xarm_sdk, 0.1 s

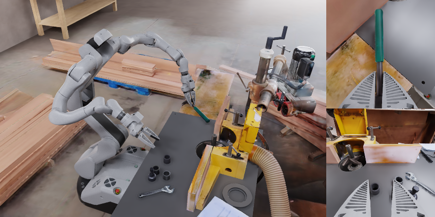R 462 -263 161, 83 -2 -56, -2 -100 0, 61. L 528 348 69, 33 -16 -93, -71 -69 -14, 17. Camera 955 -1459 1288, -29 77 -56, 94 35 0
right.set_servo_cartesian([461.6, -263.5, 160.6, -180.0, -56.2, -1.1])
right.set_gripper_position(433)
left.set_servo_cartesian([527.6, 348.2, 69.0, -171.7, -20.2, -48.7])
left.set_gripper_position(121)

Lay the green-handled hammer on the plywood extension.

right.set_servo_cartesian([461.6, -263.4, 160.6, -179.9, -56.1, -1.2])
right.set_gripper_position(441)
left.set_servo_cartesian([524.6, 411.1, 73.3, -171.6, -20.3, -36.9])
left.set_gripper_position(0)
